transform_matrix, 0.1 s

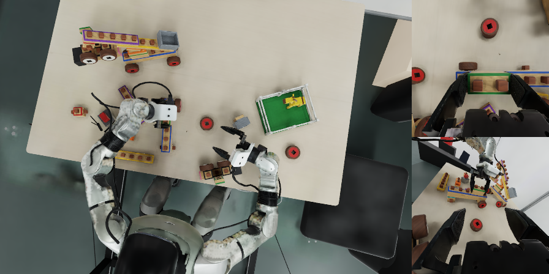R 328 -83 154, 21 96 -20, 88 -10 45, 71. L 366 101 91, 15 -47 -87, -98 -19 -7, 63. Camera 268 -50 935, 7 1 -100, 25 -97 0
right matrix: -0.413 0.885 0.214 0.328 0.278 -0.101 0.955 -0.083 0.867 0.455 -0.204 0.154; gripper: 0.071
left matrix: 0.129 -0.980 0.150 0.366 -0.860 -0.186 -0.474 0.101 0.493 -0.068 -0.867 0.091; gripper: 0.063

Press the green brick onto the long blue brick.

right gripper: 0.072
left matrix: 0.164 -0.980 0.111 0.362 -0.866 -0.197 -0.460 0.105 0.473 -0.020 -0.881 0.075; gripper: 0.022
